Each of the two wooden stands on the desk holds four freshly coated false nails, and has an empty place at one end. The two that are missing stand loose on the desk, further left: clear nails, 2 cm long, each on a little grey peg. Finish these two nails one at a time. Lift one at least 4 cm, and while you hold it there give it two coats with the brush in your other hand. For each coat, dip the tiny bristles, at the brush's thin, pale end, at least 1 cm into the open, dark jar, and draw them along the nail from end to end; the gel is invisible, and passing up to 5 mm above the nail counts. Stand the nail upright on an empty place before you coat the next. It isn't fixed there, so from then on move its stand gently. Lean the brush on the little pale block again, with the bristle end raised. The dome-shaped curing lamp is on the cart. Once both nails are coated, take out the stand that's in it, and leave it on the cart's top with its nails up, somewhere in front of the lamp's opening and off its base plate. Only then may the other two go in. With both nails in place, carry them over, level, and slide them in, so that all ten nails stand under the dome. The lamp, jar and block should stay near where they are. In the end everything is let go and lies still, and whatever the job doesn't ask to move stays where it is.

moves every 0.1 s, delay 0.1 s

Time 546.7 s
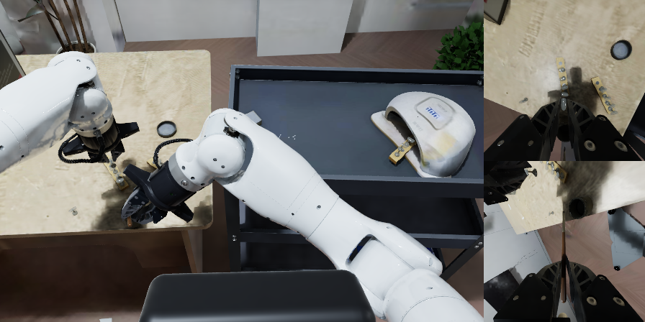C555 R445674340429568481570564468004e553642304 L428684381493599514589500545008e404600302

R500509501 L481516529508486505500e515518508
R500506500 L490515518504492502500
R500503499 L496513511
L498511505
L500510501
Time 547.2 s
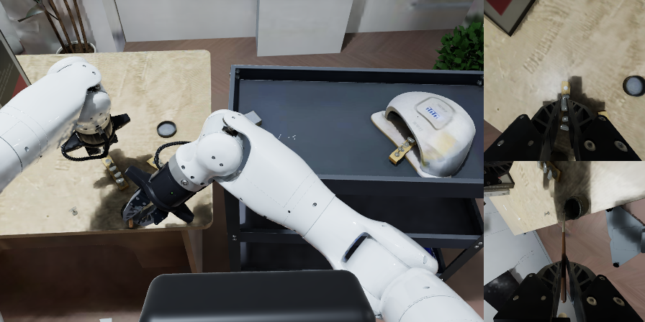C555 R445676341429568479570563467004e552641304 L420691392485597521581500558008e410606306

L501507499
L501503499
hold
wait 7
L498504505
L495507510
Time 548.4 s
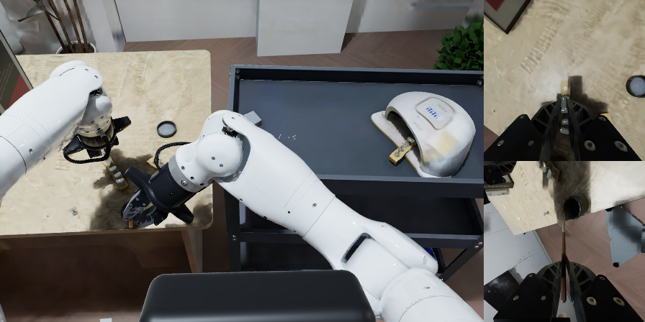C555 R445677340429568479570563467004e552641304 L420693392485597521581500558008e411607307

L493511511
L494514511
L496516506
L499516502
L499512500
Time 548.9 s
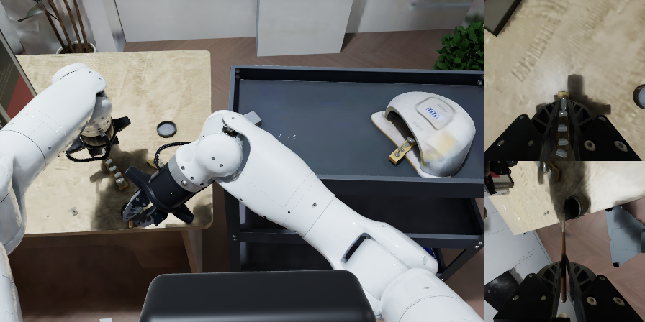C555 R445677340429568479570563467004e552641304 L418700397485597521581500558008e418610310

L499507499
L499503500
hold
hold
hold
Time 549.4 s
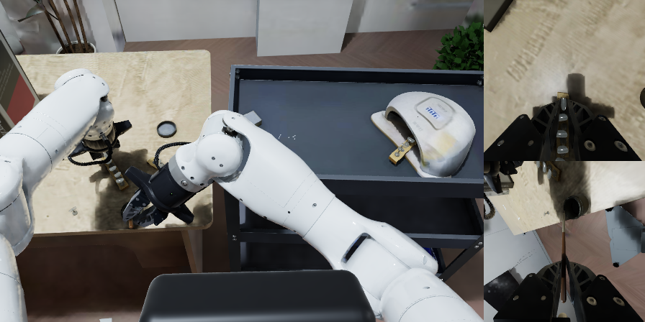C555 R445677340429568479570563467004e552641304 L418702397485597521581500558008e420611311

hold
L498500499
L498500498
L498500498500500499514
L498500499500500499513
L499500500500500500507
hold
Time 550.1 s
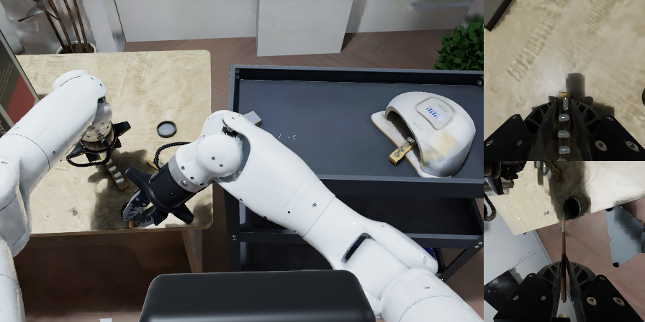C555 R445677340429568479570563467004e552641304 L418702396486597521581500558019e419611310

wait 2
L499490500
L499482499
L496476495500507500500
L494476489500515500500
L490484484499521500500
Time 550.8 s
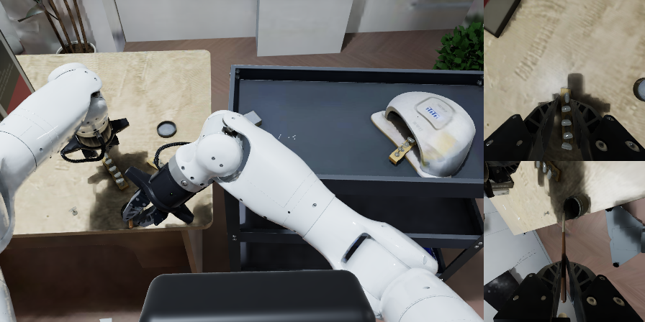C555 R445677340429568479570563467004e552641304 L418696394487597521586500551019e414608308

L489491481498525500500
L488495478498527501500
L488496478498527501500
L488497477498527500500
L488497477498526500500
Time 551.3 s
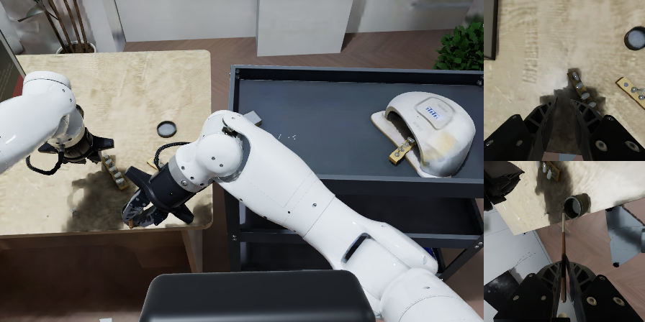C555 R445677340429568479570563467004e552641304 L413693383497598521600502504019e401602298

L487497476498526501506
L488496476498527501506
L488496476498526500500
L488497477498526500500e492478491
L488497478498527501500e494479493
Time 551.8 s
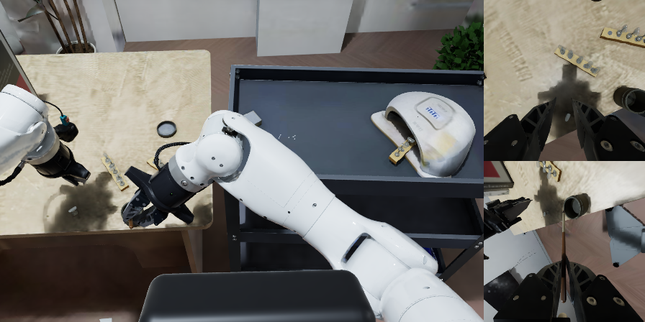C555 R445677340429568479570563467004e552641304 L408692371507598516589501455024e393596290

L487496478498527502500
L490498481498526501500
L492500483498526501500
L493506487499516501500
L494511489500506500500
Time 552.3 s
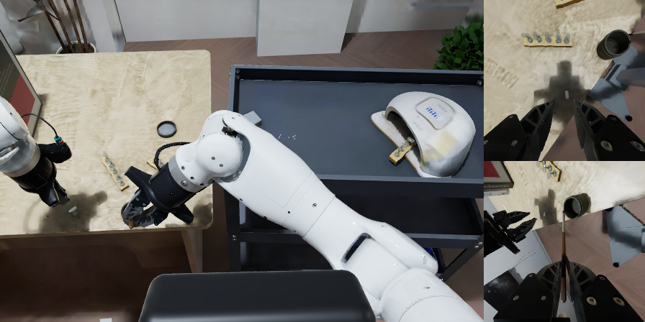C555 R445677340429568479570563467004e552641304 L404692361512599508558500419024e391589288

L497513493
L498513496
L499507499
L500502500
hold
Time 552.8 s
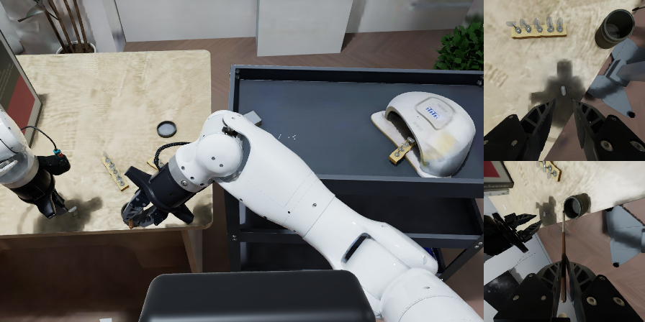C555 R445677340429568479570563467004e552641304 L403697358512599508555500417024e391591287

hold
L504507504500495500500
L507513506499490501500
L508516505499491501496
L508516506500493500500
L505512503500496500500
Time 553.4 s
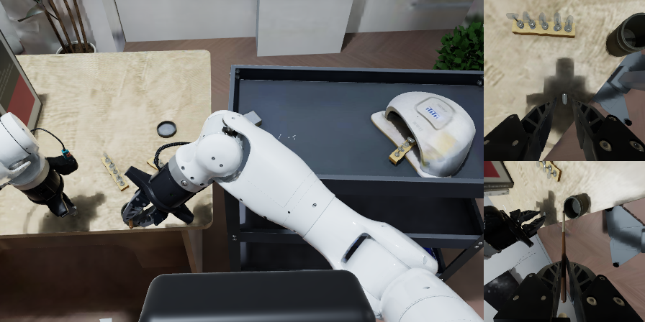C555 R445677340429568479570563467004e552641304 L405702361510599509565500424022e393593290

L502508501
L501503501
hold
hold
hold
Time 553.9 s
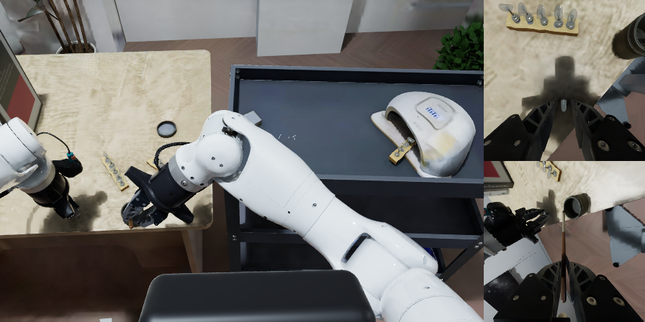C555 R445677340429568479570563467004e552641304 L406705361510599509567500425021e394595291

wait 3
L500500500500500500495
L500500500500500500495
L500500500500500500491
L500500500500500500492
L500500500500500500493
L500500500500500500495
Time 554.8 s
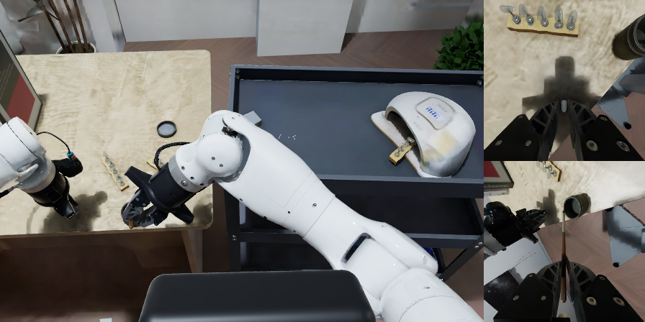C555 R445677340429568479570563467004e552641304 L406705361510599509567500425009e394595291

L500500500500500500495
L500500500500500500495
L500500500500500500495
L500491500500500500505
L500482500
L505472503500495500500
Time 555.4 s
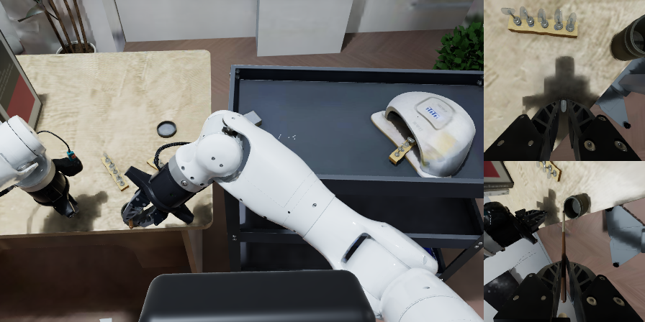C555 R445677340429568479570563467004e552641304 L406703361510599509567500425007e394595291

L509467505499491500500
L516472509499483500500
L519480511498475500500
L523487509497473500500
L525490510497474500500
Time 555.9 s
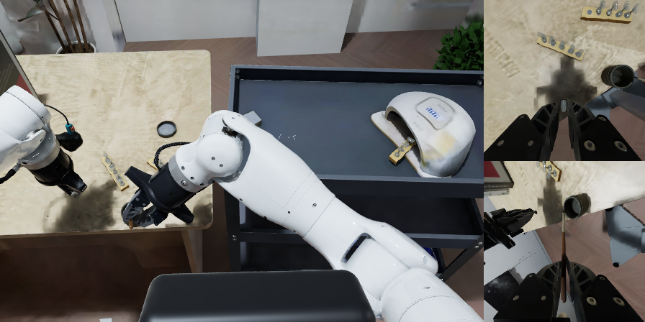C555 R445677340429568479570563467004e552641304 L412690365506599508587499451008e394591291

R500507502 L526490510496475500500
R499514503499500499500 L522487512496473502500e522481523
R499520504 L523486513496470503500e524483523
R498521504 L525486512496468503500e526484523
R499518504 L524487511495467502500e526486521
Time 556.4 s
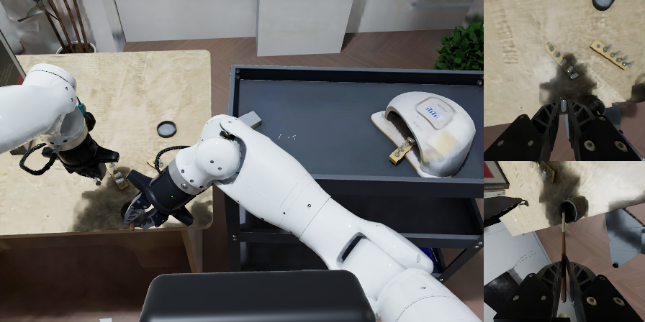C555 R444682342430568479571562466004e550642304 L424686370504600505600496495008e401586300

R499516503 L522487510495467502500e525491519
R499509502 L518489509497476502500
R500503500 L514492509498486502500
L506500505499494501500
L505507502
